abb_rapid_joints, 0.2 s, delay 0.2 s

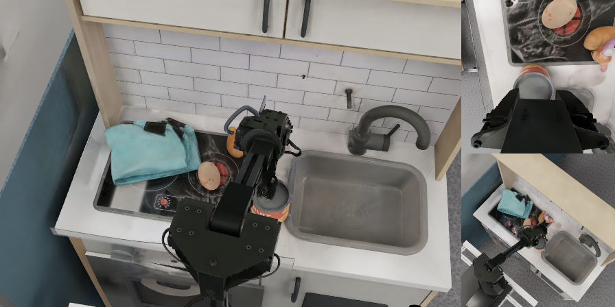R joints -8 1 28 2 59 -97, 275 -39 163, 5 0 -100, 100 -5 5, 46. Camera -196 -37 951, 54 7 -84, 12 -99 0
MoveAbsJ [-8.4,0.6,27.5,1.9,58.8,-96.9], vmax, fine, tool0;
g_MoveTo 46.1;

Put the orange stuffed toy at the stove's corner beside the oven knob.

MoveAbsJ [-0.6,20.3,3.6,1.2,62.5,-91.8], vmax, fine, tool0;
g_MoveTo 48.9;
